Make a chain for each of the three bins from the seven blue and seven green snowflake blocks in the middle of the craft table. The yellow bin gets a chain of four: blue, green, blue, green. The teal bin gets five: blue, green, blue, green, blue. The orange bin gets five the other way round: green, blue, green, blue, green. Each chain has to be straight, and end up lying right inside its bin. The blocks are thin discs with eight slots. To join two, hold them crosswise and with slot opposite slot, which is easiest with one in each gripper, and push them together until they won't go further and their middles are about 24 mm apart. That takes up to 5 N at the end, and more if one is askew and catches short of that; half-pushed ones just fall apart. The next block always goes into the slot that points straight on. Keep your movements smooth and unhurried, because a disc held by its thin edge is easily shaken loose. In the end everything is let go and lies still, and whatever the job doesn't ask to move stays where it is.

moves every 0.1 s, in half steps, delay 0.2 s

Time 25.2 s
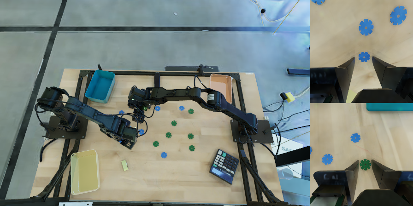C565 R472753358453588511521499598011 L456755315498600501586502449043

R500512500
R500510500
R500508500
R498510501
R498508501
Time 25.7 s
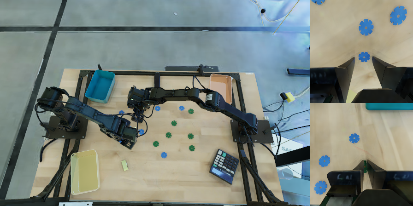C565 R472755359453588511521499598006 L456755315498600501586502449043

R500504500
R507500497
R513506497
R516508498
R517506496
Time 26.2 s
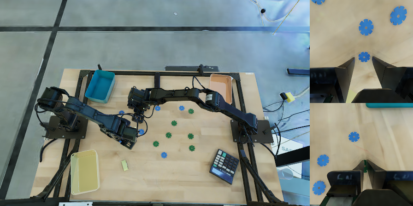C565 R473756358453588511521499598006 L456755315498600501586502449043

R519504495
R519502495
R517502496
R516506498
R515508496
